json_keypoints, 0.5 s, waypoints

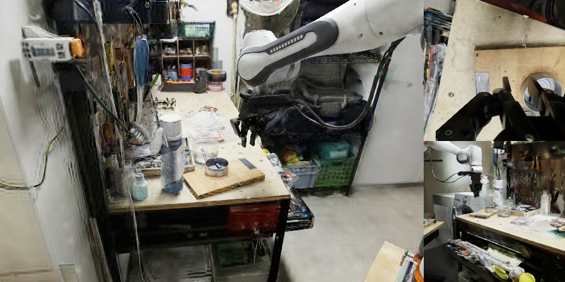R 573 -47 151, 0 4 -100, 35 94 3, 30. Camera 74 631 564, 63 -64 -44, -71 -70 1
{"arm": {"points": [573.8, -51.7, 271.3, 564.7, -70.5, 150.6, 582.2, -23.8, 152.3]}}

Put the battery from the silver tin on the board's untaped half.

{"arm": {"points": [674.0, -18.7, 242.7, 662.0, -41.2, 122.8, 685.4, 3.1, 122.6]}}
